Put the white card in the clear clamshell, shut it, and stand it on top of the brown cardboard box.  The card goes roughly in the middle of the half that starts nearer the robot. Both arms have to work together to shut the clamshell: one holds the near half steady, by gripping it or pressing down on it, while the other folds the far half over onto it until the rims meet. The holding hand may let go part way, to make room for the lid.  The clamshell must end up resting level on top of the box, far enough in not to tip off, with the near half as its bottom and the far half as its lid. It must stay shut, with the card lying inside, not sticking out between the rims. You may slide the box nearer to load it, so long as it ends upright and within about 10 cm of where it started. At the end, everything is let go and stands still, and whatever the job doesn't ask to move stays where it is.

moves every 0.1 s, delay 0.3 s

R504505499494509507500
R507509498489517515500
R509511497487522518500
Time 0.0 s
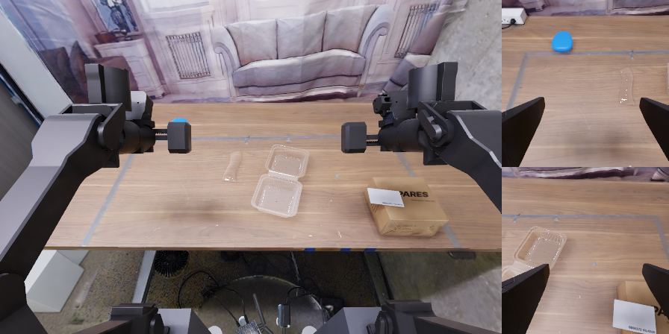C546 R571587355500566575600499501086 L447585355500565576600501498087

R509511497487523517500
R508511496487524516500
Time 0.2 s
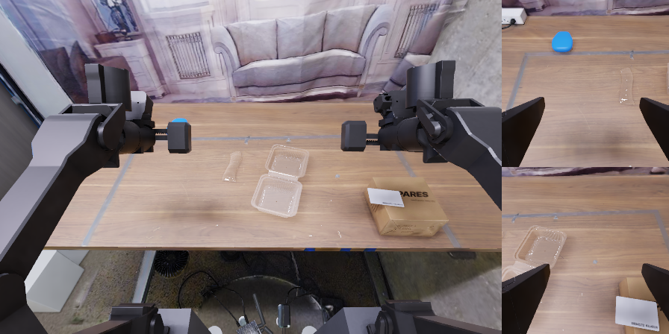C546 R572588354501570572600505494086 L447585355500565576600501498087

R509511497488525515500
R509510497488526513496
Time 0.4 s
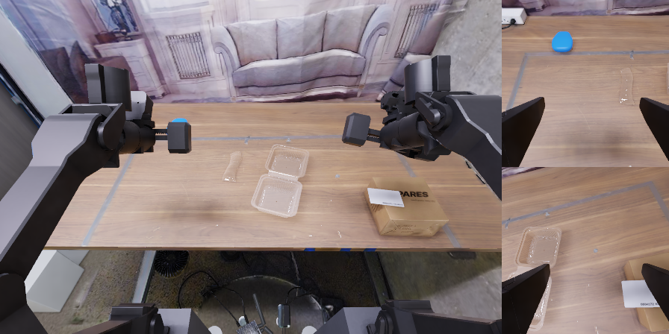C546 R573590354504576564596515477086 L447585355500565576600501498087

R509511497488526512500
R509511496489527511500
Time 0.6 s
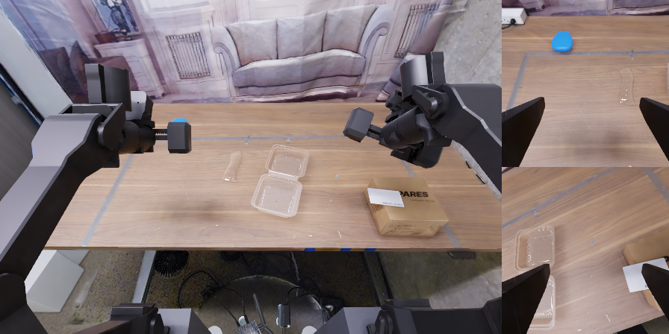C546 R575592353506582556588522459086 L447585355500565576600501498087

R509511496489527510500
R508511497489528509500
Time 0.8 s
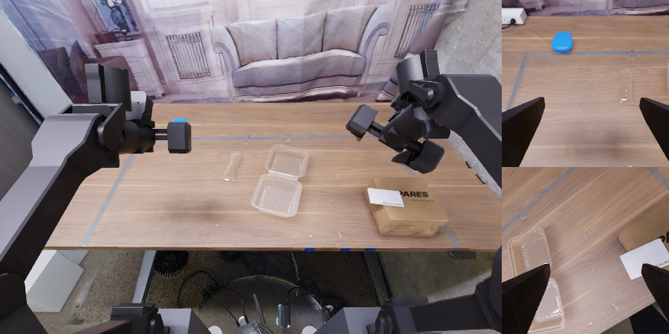C546 R577595352509588548577524441082 L447585355500565576600501498087

R509511497489529508500
R509512496489529506500
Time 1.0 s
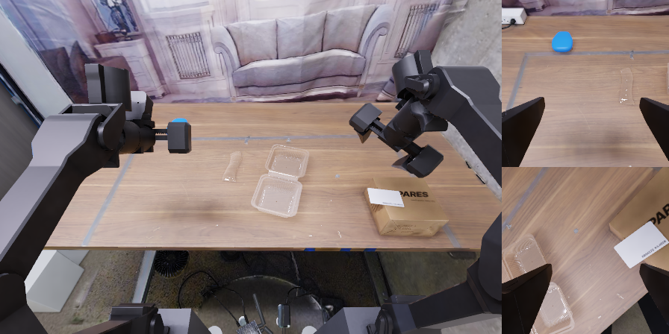C546 R579597351511592539563524426082 L447585355500565576600501498087

R508511496489529505500
R507512497492529503500
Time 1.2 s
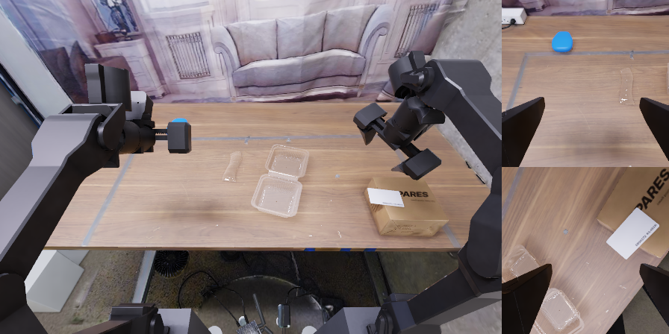C546 R581599350512595529545520413082 L447585355500565576600501498087

R507511498496529502500
R508517498496525501500
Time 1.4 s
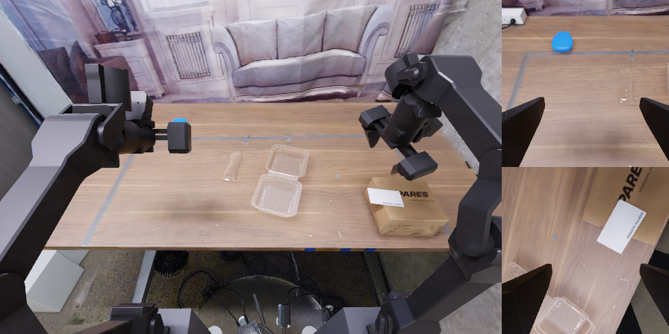C546 R582601350514597518526514404082 L447585355500565576600501498087

R509521498494520501500
R508530498493510500500
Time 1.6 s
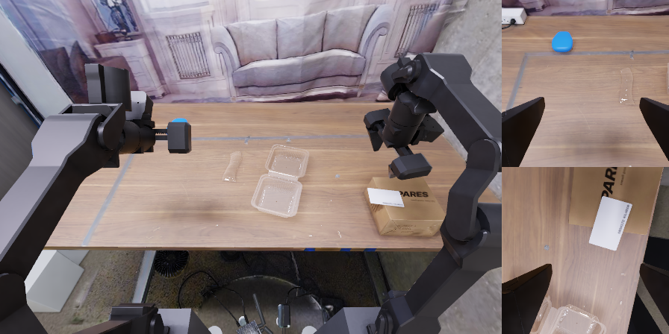C546 R584604349516598510506509401082 L447585355500565576600501498087

R508535498494504500500
R504523499497500500500
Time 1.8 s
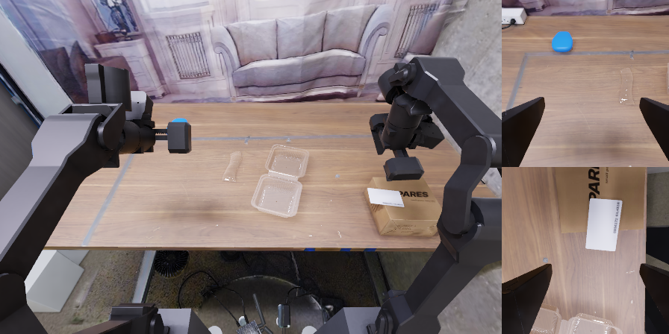C546 R585607348517598504489506401082 L447585355500565576600501498087

R501508500
hold
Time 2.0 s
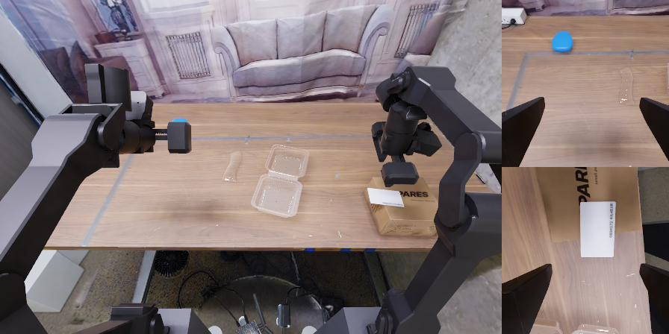C546 R587613348517598498482502402082 L447585355500565576600501498087

hold
hold
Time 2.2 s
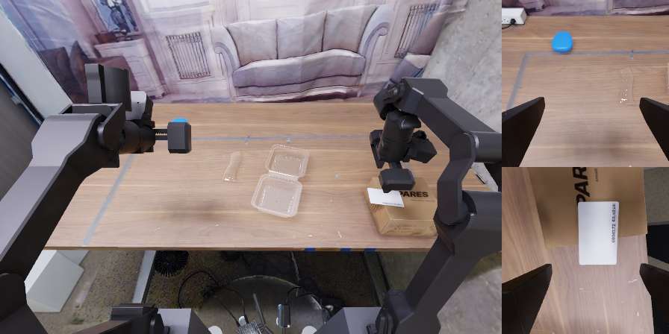C546 R588617348517598497482500402082 L447585355500565576600501498087

hold
R500513499500500500495
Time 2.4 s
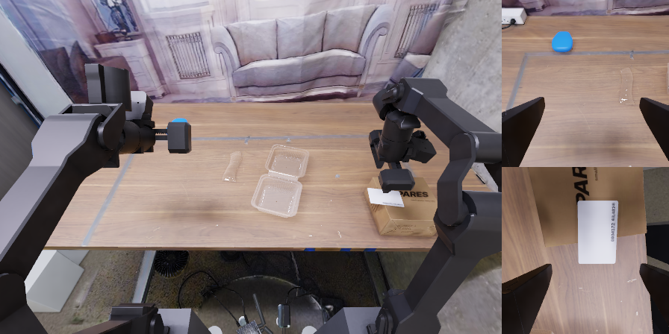C546 R588617348517598497482500402082 L447585355500565576600501498087

R500526497500500500495
R501533496500500500493
R501530496
R502525498500500500494
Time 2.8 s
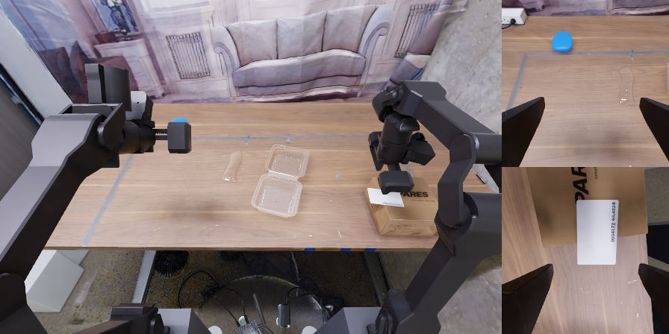C546 R588620347517598497483500402077 L447585355500565576600501498087

R503522500
R503515500
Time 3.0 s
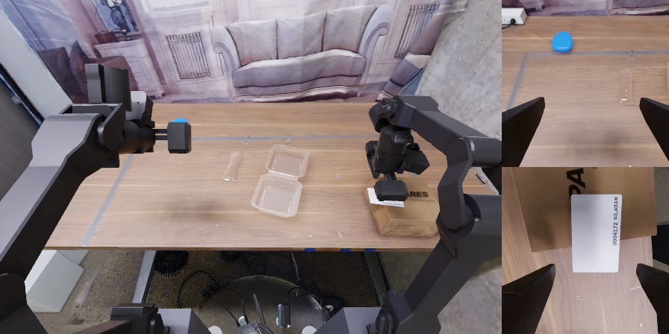C546 R588627346517598497483500402072 L447585355500565576600501498087

R502509500
R501503501500500500495
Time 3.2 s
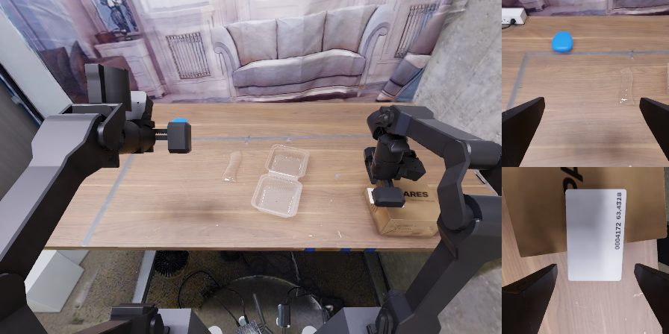C546 R588632346517598497483500402070 L447585355500565576600501498087

R500501501500500500495
R500500500500500500492
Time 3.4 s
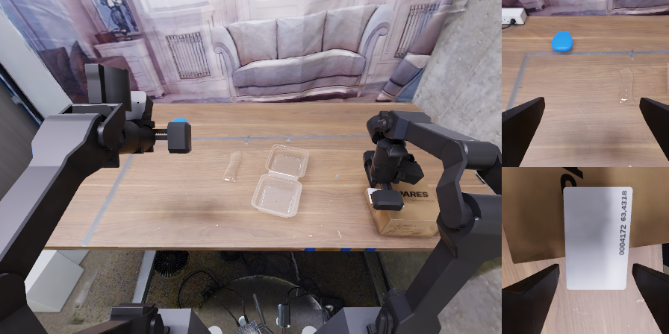C546 R589634346517598497483500402068 L447585355500565576600501498087

R500500500500500500492
R500500500500500500492
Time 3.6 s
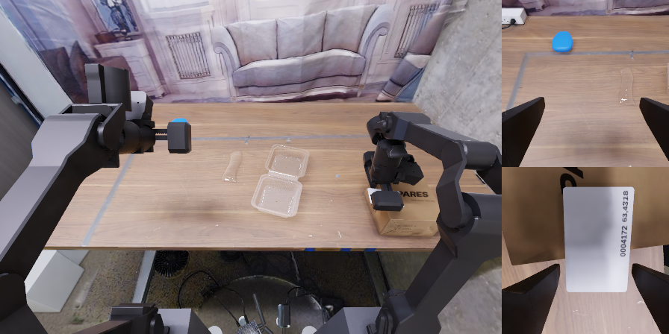C546 R589635346517598497483500402063 L447585355500565576600501498087

R500500500500500500492
R500500500500500500495
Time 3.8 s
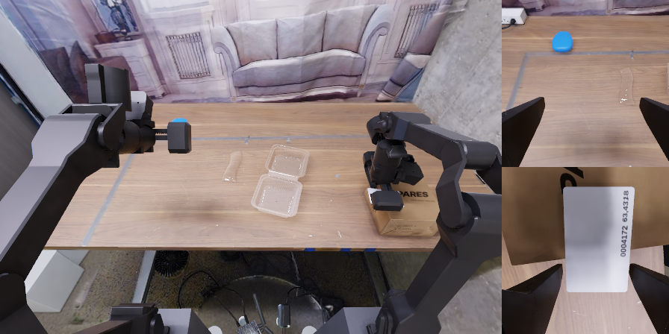C546 R589635346517598497483500402058 L447585355500565576600501498087

R500500500500500500492
R500500500500500500492
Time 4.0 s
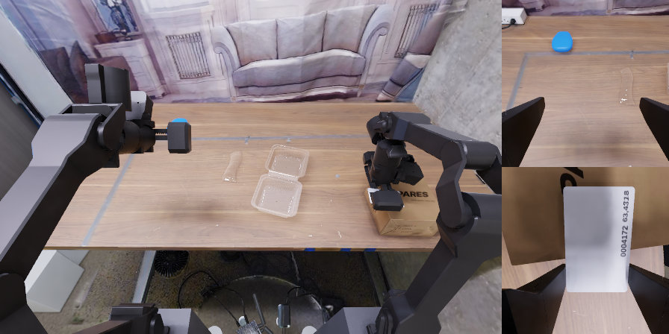C546 R589635346517598497483500402053 L447585355500565576600501498087

R500500500500500500495
R500500500500500500495
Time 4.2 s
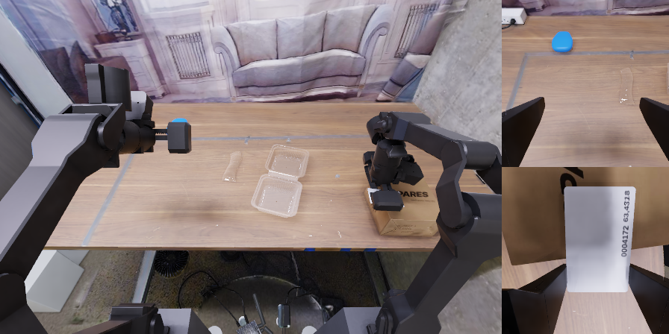C546 R589635346517598497483500402052 L447585355500565576600501498087

R500500500500500500506
hold
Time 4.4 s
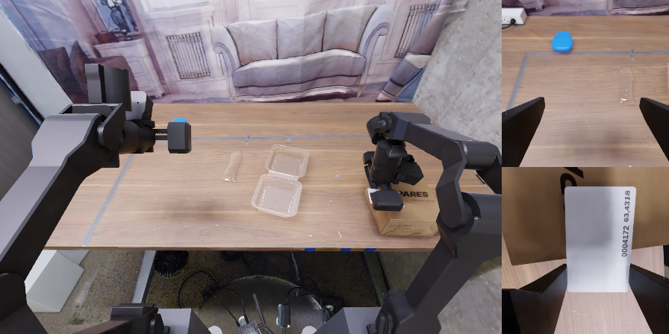C546 R589635346517598497483500402051 L447585355500565576600501498087

hold
hold
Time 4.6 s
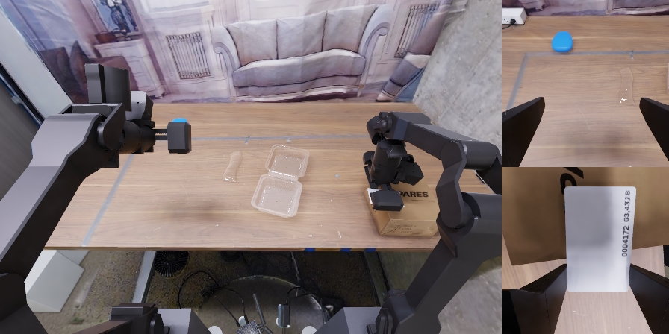C546 R589635346517598497483500402051 L447585355500565576600501498087

R496488500500499500500
R493475500500498500500
R473477502500487500500
R456487503500477500500
R444498505500471500500 L513515489499503497495
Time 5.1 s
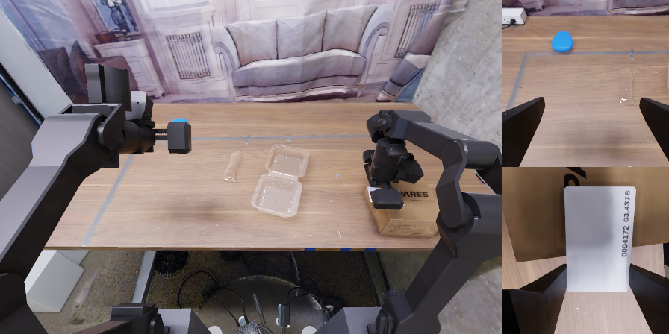C546 R588632346517598497484500401051 L447585355500565576600501498087

R445503505501471500500 L526530478497505494495
R444508505500472500500 L533537472496507492492
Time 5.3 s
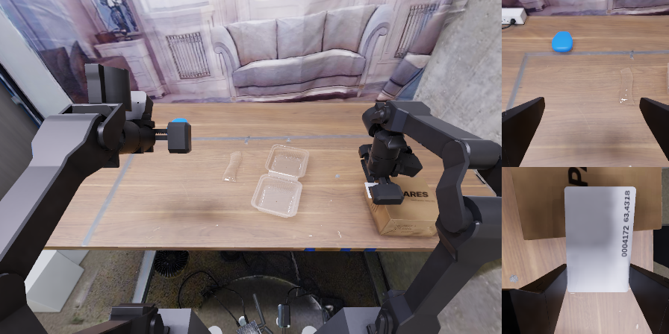C546 R582628346518598498494500400051 L447585355500565576600501498087

R443510505500472500500 L533536472496507492492
R444510505500472499500 L533535472496508493495
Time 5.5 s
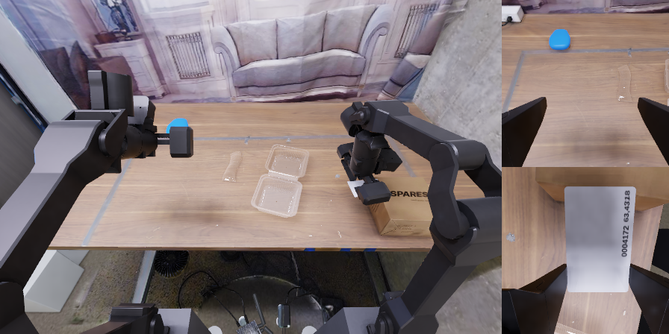C546 R571628347517598502514500401051 L450589352504566575600499496081

R444509505500472499500 L533536472495509493492
R446507505501472500500 L532535472495509493492
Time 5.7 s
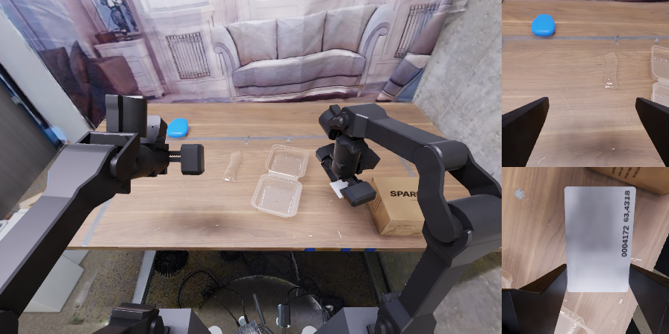C546 R560629348516599506534500406051 L457596347511568573599493491074

R448506505501471500500 L532535472494509493492
R453506505500471499500 L533535472494510494492
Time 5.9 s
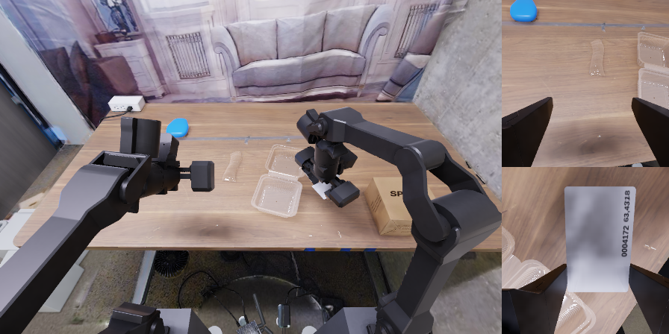C546 R548631349515599509552500414051 L464603341518569570598488486069

R457506504500472499500 L533535471494511494492
R462508503500481500500 L520521483497507496492
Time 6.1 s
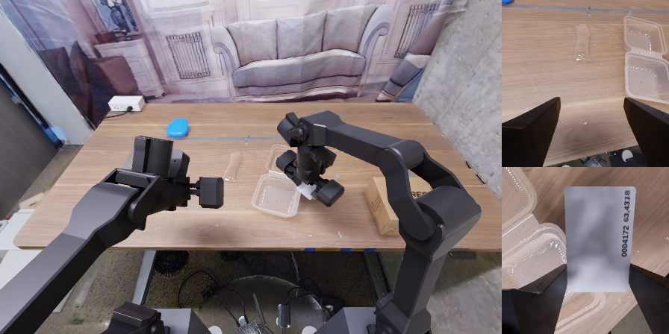C546 R538633350513598512567500426051 L470610335526571566597483481060

R465509503501490500500 L506507494499502499492
R480506502 L500499501500500500495
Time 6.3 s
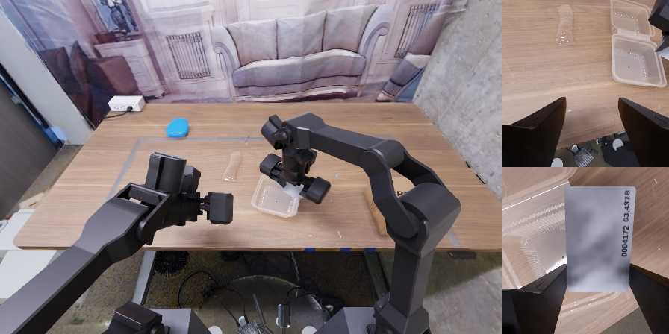C546 R529634351510599514581500442051 L477618330533572560594478475049

R494502501
hold
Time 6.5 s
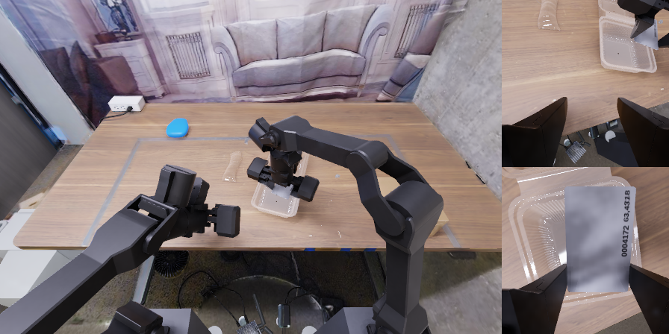C546 R521636351508599515588500452051 L480621327538573557592475471041

hold
hold
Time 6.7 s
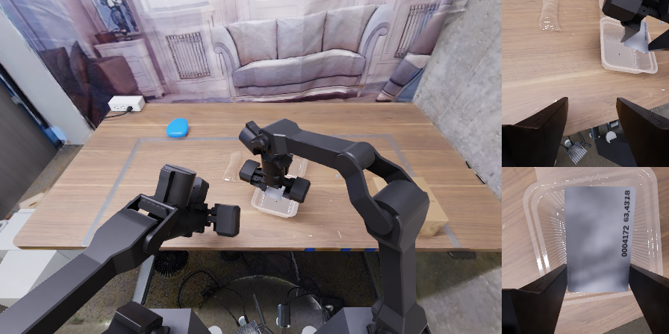C546 R518637352508598516589500454051 L480621327537573558593475472040

hold
hold
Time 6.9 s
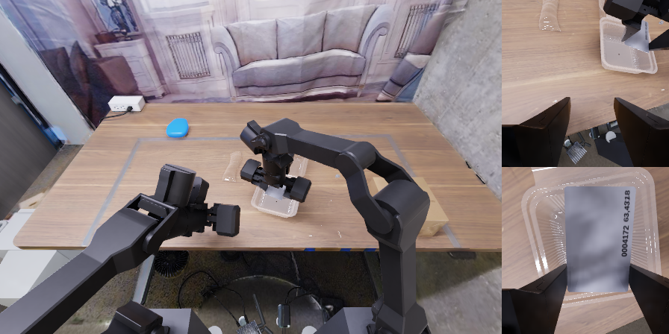C546 R518637352508598516588500453051 L480621327537573557593475472039

R500512500
R500523500
R500529500
R500526501
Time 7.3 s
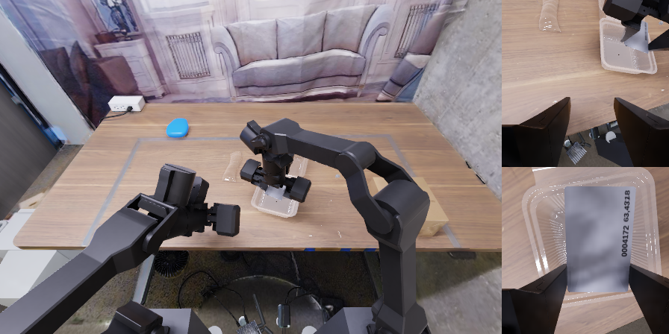C546 R518638352508598516588500453051 L480621327537573558593475472039

R500523500
R500522500
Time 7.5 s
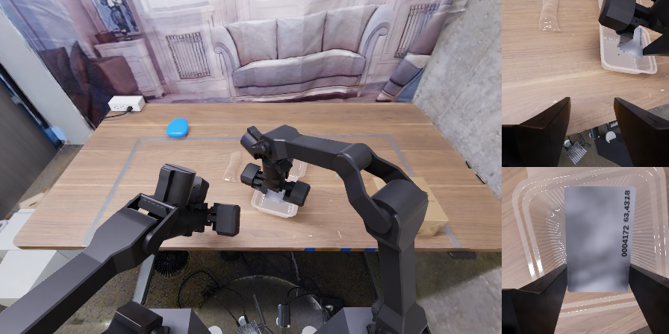C546 R518643352508598516588500453051 L480621327537573558593475472039

R500516500
R500509500
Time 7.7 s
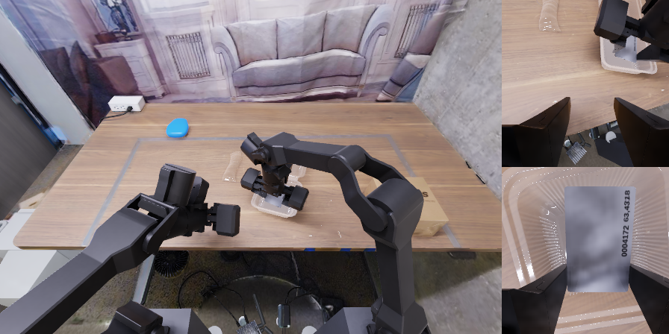C546 R518648352508598516588500453051 L480621327537573558593475472039

R500504500500500500514
R500501500499500501509
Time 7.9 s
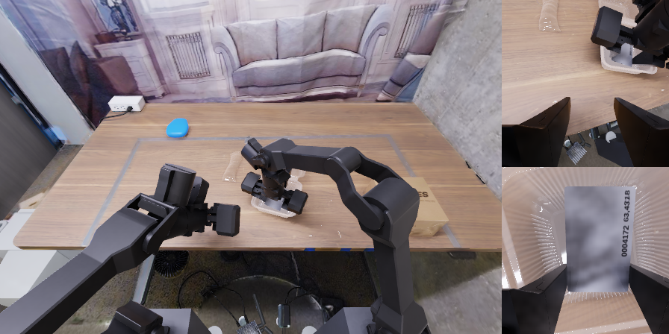C546 R518652352508598516588500453051 L480621327537573558593475472039

hold
R500500500500500500495
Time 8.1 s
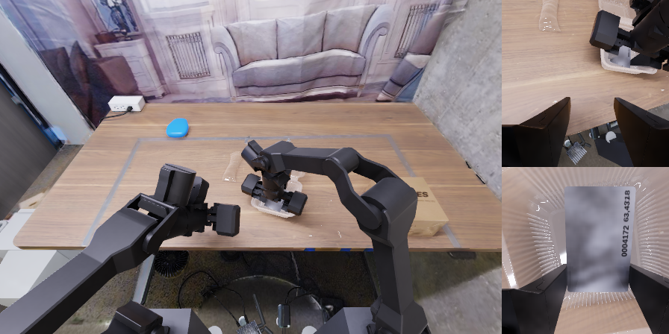C546 R518653352508598516588500453053 L480621327537573558593475472039

hold
hold
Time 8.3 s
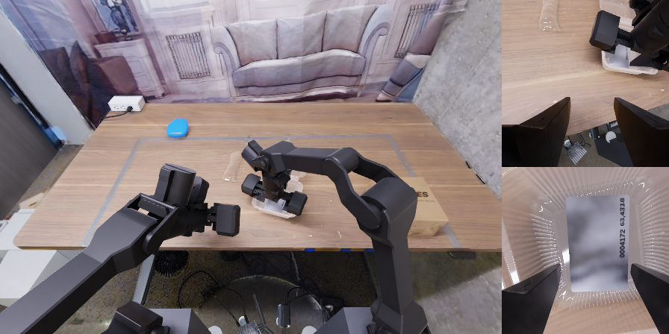C546 R518653352508598516588501453060 L480621327537573558593475472039

hold
hold
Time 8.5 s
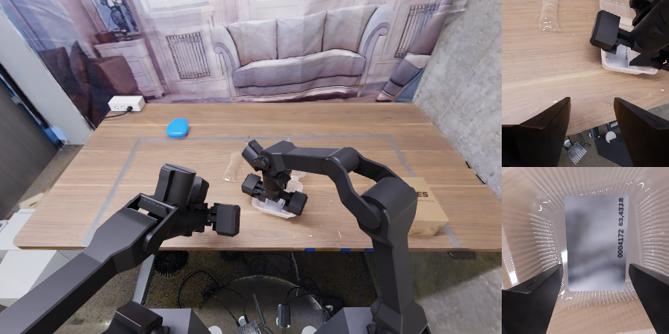C546 R518653352508598516588500453061 L480621327537573558593475471039

hold
hold
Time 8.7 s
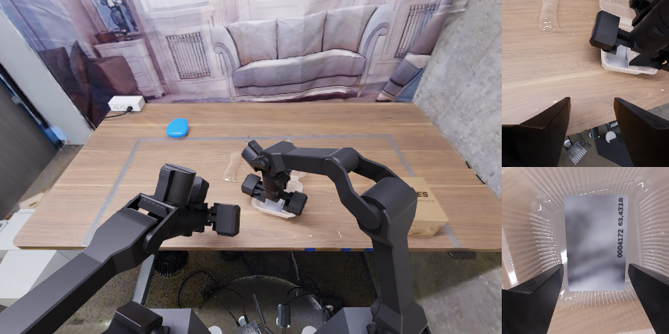C546 R518653352508598516588500453060 L480621327537573558593475471039

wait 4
R500482499 L512506517499501498500
R501463498 L523513534496501496500
R505454506503500502500 L530514543496501494492
R510458512505499503500 L531514543496501494492
R520473533514496507500 L527519537496502496500
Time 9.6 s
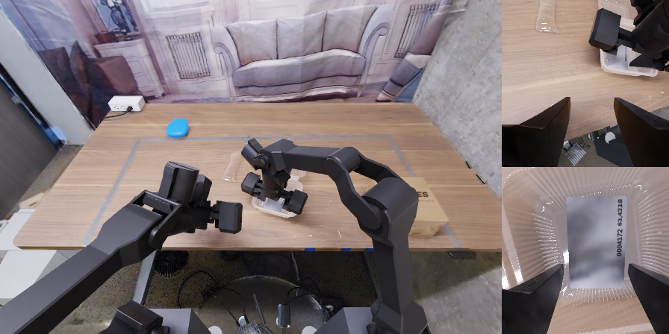C546 R518649352508599515588500453060 L483623331539573556592474471039

R528484549522493510500 L525522532497502497500
R534491556527492507500 L520525524
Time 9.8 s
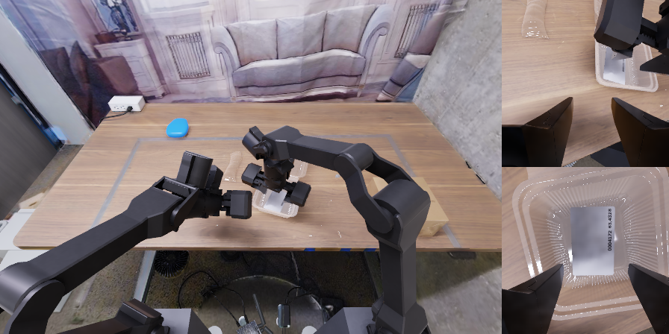C546 R519640353506598517588503453060 L489626340542573553591469471031

R534490556529492504500 L517526520
R532491554529492501500 L509516511
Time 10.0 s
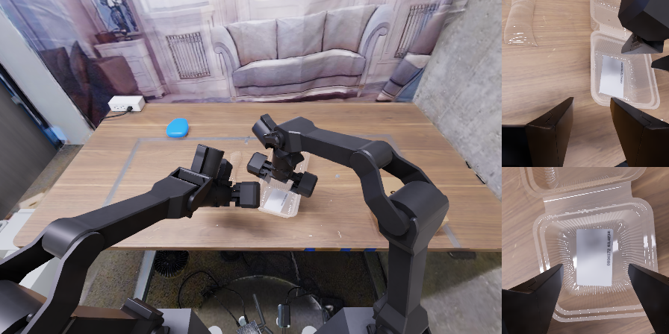C546 R523636360500596528589513457060 L494630347545574551589466471033

R533491553530492498500 L504505504
R523504538522494497500
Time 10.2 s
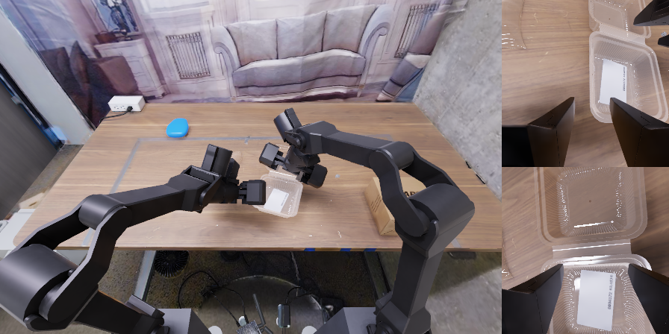C546 R530634372493589545591525466060 L498636352546574550589464471032

R515517525515497497500
R505514511506499499500
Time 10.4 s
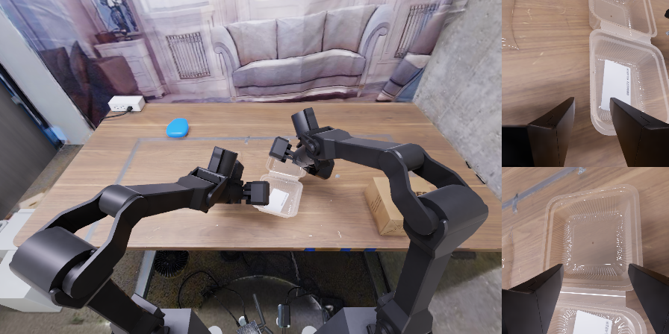C546 R537633383489578562592531477060 L500638353546574550589465471032

R502504504
R500497502
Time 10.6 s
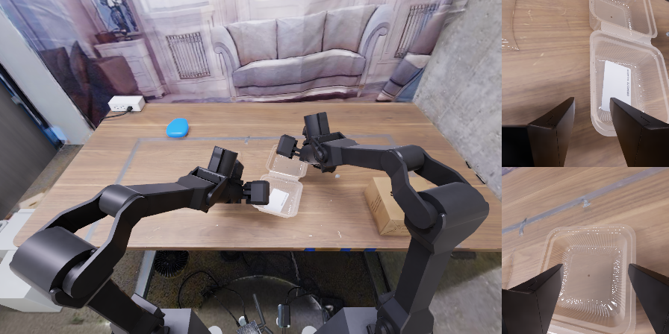C546 R541635390488568572594532485060 L500638354546574550589465471032

hold
hold
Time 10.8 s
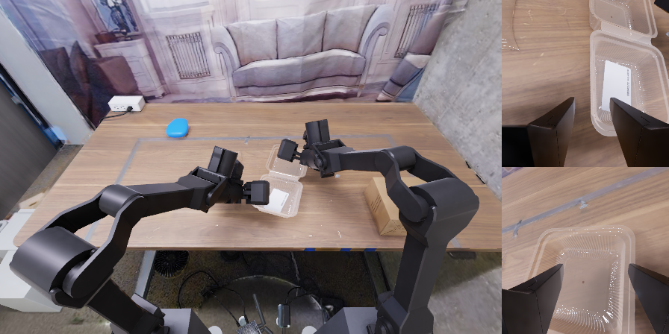C546 R542638392488566574594532487060 L500638354546574550589465471032

hold
hold
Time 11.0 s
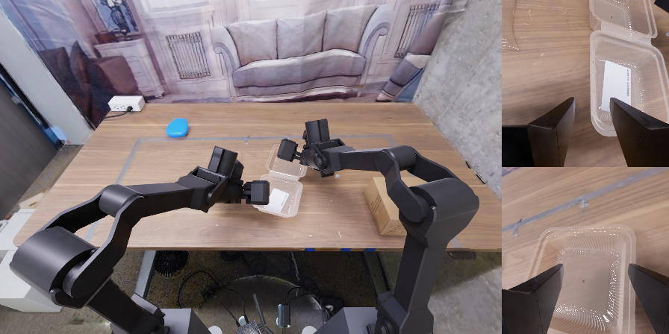C546 R542637392488566574594532487060 L500638354546574550589465471032

L504507503500500500495
L508513508500499500495
L510516509
L510514510
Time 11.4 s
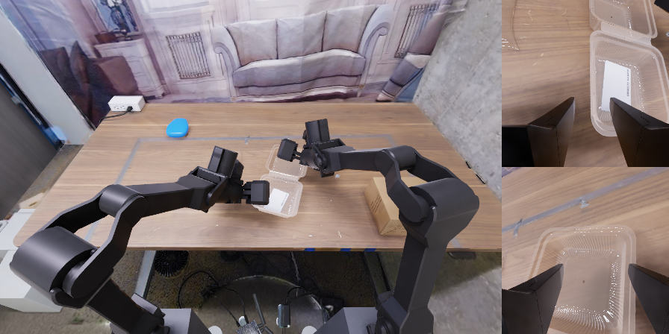C546 R542637392488566574594532487060 L500639354546574550589464471030

L510513510501500500496
L509513509
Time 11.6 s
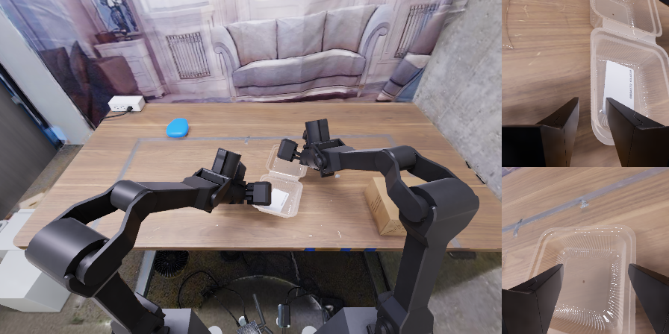C546 R542637392488566574594532487060 L502642355545574550589464472025

L505509506500500500492
L503504504500500500495
